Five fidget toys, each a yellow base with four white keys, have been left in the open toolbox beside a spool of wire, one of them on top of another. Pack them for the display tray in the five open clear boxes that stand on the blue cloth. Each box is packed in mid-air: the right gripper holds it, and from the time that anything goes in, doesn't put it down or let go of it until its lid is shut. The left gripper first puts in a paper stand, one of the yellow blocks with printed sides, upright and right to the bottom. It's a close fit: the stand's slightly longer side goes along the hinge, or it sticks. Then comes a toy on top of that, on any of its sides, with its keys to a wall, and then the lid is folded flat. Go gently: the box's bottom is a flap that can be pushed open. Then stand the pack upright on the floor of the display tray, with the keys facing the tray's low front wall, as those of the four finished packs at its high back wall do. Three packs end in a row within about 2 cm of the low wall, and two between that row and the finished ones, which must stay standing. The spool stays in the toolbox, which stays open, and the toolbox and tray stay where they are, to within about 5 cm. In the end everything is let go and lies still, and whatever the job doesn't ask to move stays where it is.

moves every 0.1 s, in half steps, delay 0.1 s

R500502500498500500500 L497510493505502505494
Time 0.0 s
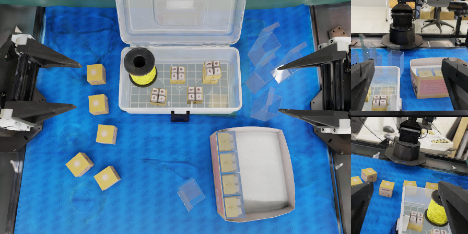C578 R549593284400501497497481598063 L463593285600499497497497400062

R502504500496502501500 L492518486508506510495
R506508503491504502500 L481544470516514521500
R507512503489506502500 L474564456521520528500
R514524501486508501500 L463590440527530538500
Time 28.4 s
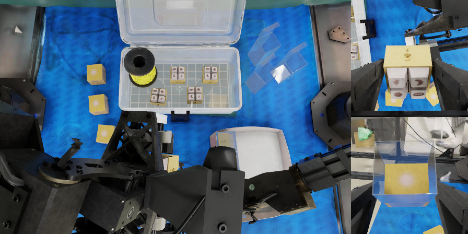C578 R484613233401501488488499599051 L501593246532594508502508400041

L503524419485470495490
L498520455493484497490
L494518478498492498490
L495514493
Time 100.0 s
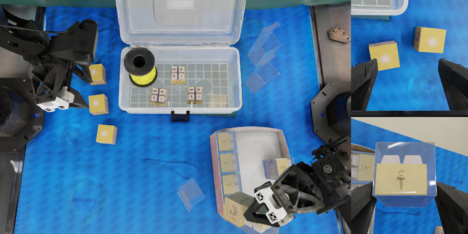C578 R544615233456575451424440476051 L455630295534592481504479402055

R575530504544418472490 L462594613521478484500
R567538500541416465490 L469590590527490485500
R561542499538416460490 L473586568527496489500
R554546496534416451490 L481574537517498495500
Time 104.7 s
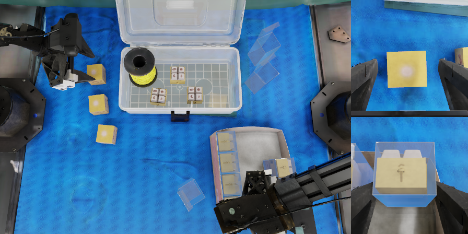C578 R569652234574567505507499400051 L449650317551586506508502400055

R506530499499500494490 L491518496495496505500
R508522500501500494490 L491518496495496505500
R508516501501500494490 L491518496495498505500
R508514501501500494514 L491518496495496505500
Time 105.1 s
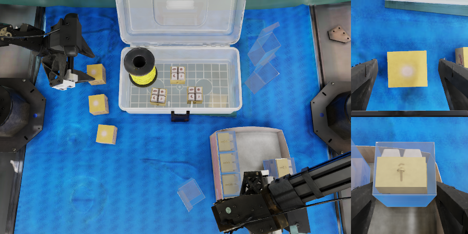C578 R569654233574567505507499400051 L449650317551586506507502400055

R508514501501500494506 L493518497493496505500
R508512501501500494500 L493518495493496505500
R510508502501500492500 L493518497493496505500
R510508502501500492500 L491518496495498505500
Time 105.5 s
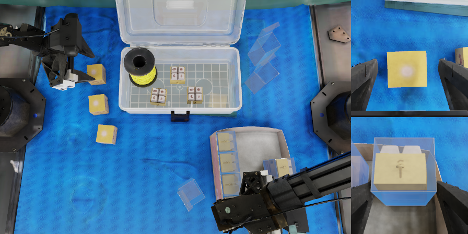C578 R569655233574567505507499400057 L449650317551586506508502400055

R508508501501500494500 L491518496495498505500
R507506503501500494500 L491518496495496505500
R507506503501500494500 L491518496495496505500
R507506503501500494500 L491518496495498505500
R506498501 L491518496493496505500
R506490501501500496500 L491518494493496505500
R504466501500500502500 L491518496493496505500
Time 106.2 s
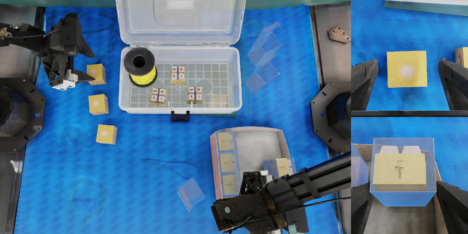C578 R569655233575566505507499400057 L449650317551586506508502400055

R500442500499500508500 L491518496495496505500
R492424499493512515500 L491518496495496505500
R488422498488524518500 L491518496495498505500
R474434499476554520506 L491518496493496505500
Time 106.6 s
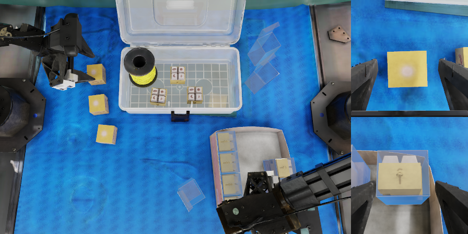C578 R568645232569572498503495400057 L449650317551586506508502400055

R461448503467576522506 L493518497495496505500
R449458511465596524500 L493518497495496505500
R448462515463604522500 L491518496495498505500
R449466523466608520500 L491518494493498505500
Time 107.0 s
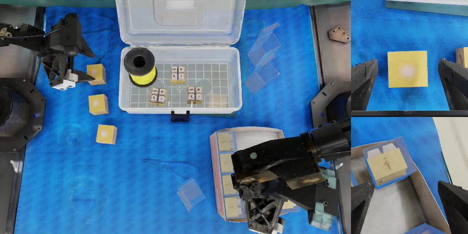C578 R560637234545576452456472415062 L449650317551586506508503400055

R449468531468610516500 L491518494493496505500
R453470542471612513500 L493518497495496505500
R453472552473612513500 L491518496495496505500
R457474565473614511500 L491518496495496505500
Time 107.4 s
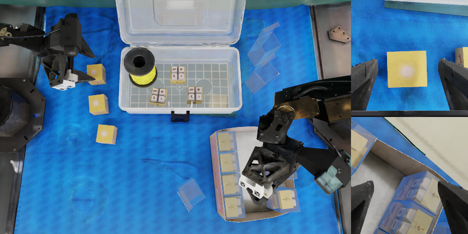C578 R553631240500568427422454457062 L449650317551586506508502400055

R457474575474614509500 L491518496493496505500
R463480589475614505500 L491518496493496505500
R467482598473614503500 L491518494493496505500
R473486609470614496500 L493518497495496505500
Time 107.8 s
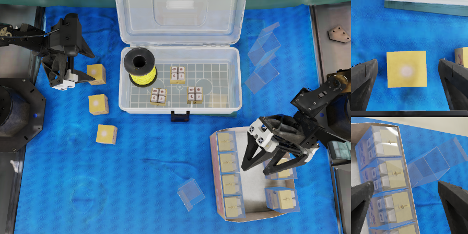C578 R546626253446555437419445521062 L449650317551586506508502400055

R480492616469614492500 L491518496495496505500
R491496622465612489500 L491518496495498505500
R501502622461610491500 L491518496493498505500
R512510618458606494500 L493518495493498505500
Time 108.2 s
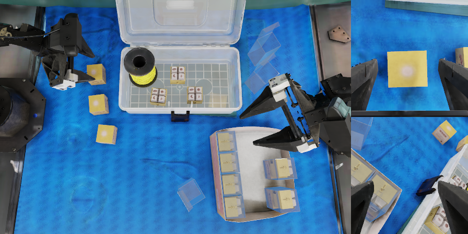C578 R543621277413547483462459583062 L449650317551586506507502400055

R522518618456604496500 L493518497495496505500
R535522615457604500500 L492518499495496505500
R544526610463600501500 L490518498495496505500
R561536597465602493500 L493516497495496505500
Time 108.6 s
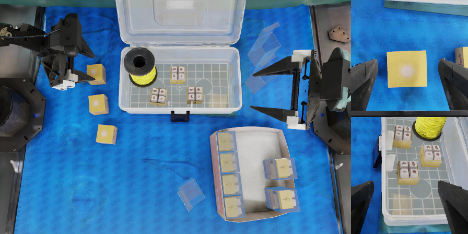C578 R549623297416547526523487596062 L449651317551586506507502400055

R573544589464604487500 L493518495493496505500
R571552566471590480500 L493518497495496505500
R564552549475576479500 L493518497495498505500
R540544526485548483500 L493518495495498505500
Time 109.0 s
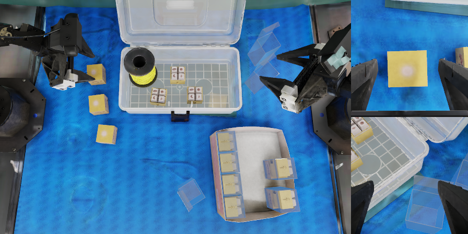C578 R562631310444561556572502570062 L449651317550586506508502400055

R522538512494528489500 L493518495493496505500
R505526505499512494500 L491518494493496505500
R498516502503504494500 L493518495493498505500
R498512502503498494500 L493518495495498505500
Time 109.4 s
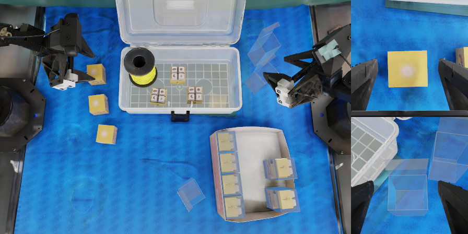C578 R565635312453565560580503560062 L449651317551586506508502400055

R498508500503498494500 L493516497495498505500
R498508500503498494500 L491518496495498505500
R500508502503498494500 L493518497495496505500
R500506502503498494500 L493516495495496505500
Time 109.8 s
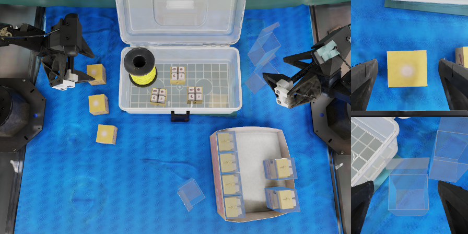C578 R565635312453565559580503560062 L449651317550586506508502400055

R500508502503498494500 L493516495495498505500
R500506502505500495500 L493516495493498505500
R500506502 L493516495493498505500
R500506502505500495500 L493516497495498503500
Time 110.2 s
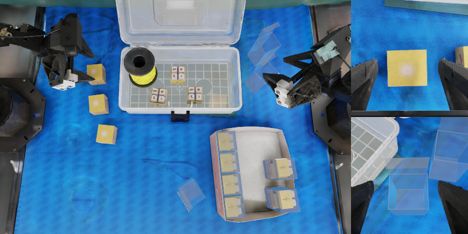C578 R565635312453565559580502560062 L449651317550586506508502400055

R498508502 L494516497495498503500
R498508502 L493516497495496505500
R498506502 L492516499495496505500
R498506502 L492516499495496505500
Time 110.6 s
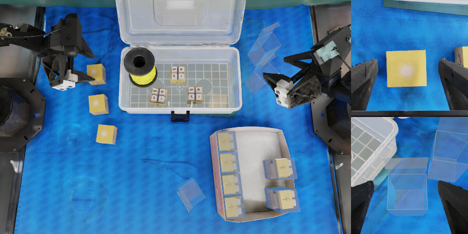C578 R565635312454565560580502560062 L449651317550586506508502400055

R498506502 L493516497495496505500
R498506502 L494516497495498503500
R498506502 L494516497495498503500
R498504502 L493516497495496505500
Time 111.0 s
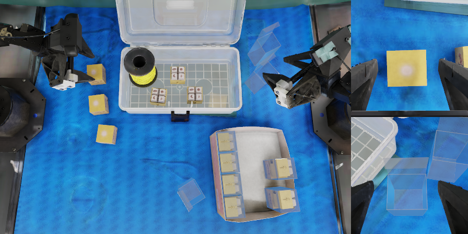C578 R565636312454565560580500560062 L449651317550586506508502400055

L493516497495496505500
L493516497495498505500
L493516497495498505500
L493516497495498505500
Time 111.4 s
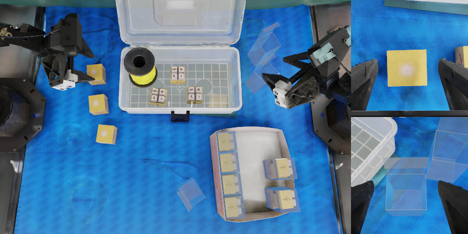C578 R565636312455565561580499560062 L449651317550586506508502400055

L494516497495496503500
L494516497495496503500
L493516497495496505500
L493518495495498505500
L493516495495498505500
L493516495493498503500
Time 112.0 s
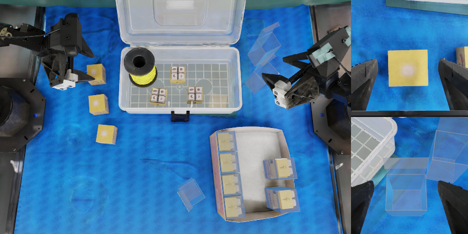C578 R565636312455565561580499560062 L449651317550586506508502400055

R500504500 L491520494493498505500
R500508502 L489522494493496507500
R502524502 L483538495490494508500
R503538505 L481550494488492508500
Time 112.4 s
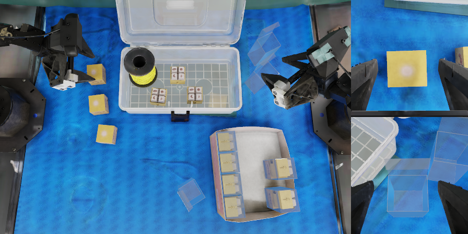C578 R564637312454565561580500560062 L449652317550587505508501400055

R507556505 L483560495490492508500
R511566506 L486564497493492507500
R511566504 L487560495495494505500
R511562504501498494500 L487556493493494505500
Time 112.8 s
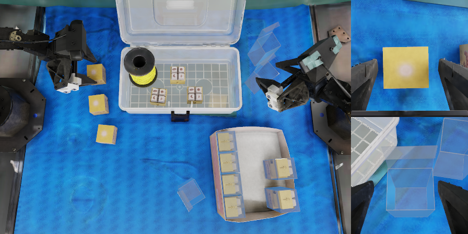C578 R564646312453565560580502560062 L449659317549587505509501400055

R513550505501498494500 L487544493493494507500
R513540505 L485534493493494507500
R513526507 L485526491493496505492
R513518507 L485522491493496505492
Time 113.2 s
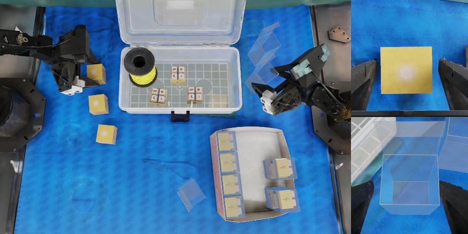C578 R563652312453565560579501561062 L449662317549587505509500400054

R513510507501502496492 L485520493493496507484
R513508507501502496492 L485520493495496507484
R515506507501502496484 L485520493495496507484
R515506505501502496484 L485518493493496505484
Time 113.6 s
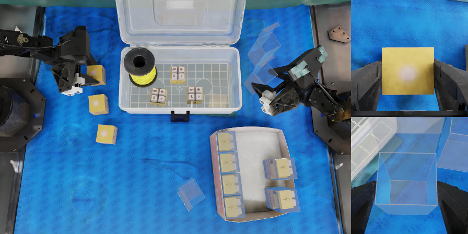C578 R563653312453565560579500562052 L449663317549587505509500400039

R515506505501502496484 L485518491493496505492
R515506505500502498492 L485520491493496505492
R515506507500502498492 L485520491495496507492
R513506507501502496492 L487516493495496507490
